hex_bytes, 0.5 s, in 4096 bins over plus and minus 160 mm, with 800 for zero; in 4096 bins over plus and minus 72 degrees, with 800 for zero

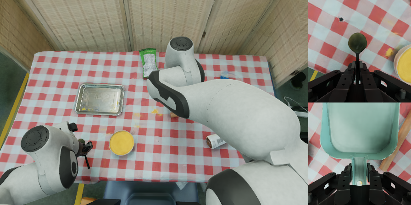R 83 759 368, 0 100 0, 57 0 -82, 26. L -295 773 82, 0 100 0, 91 0 41, 6. Camera 878, 0 93 37, 100 -1 0

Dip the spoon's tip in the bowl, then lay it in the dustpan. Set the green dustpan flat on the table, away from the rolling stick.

40FBAC8068047FF863FEC705B987EE7F78009AEFF4
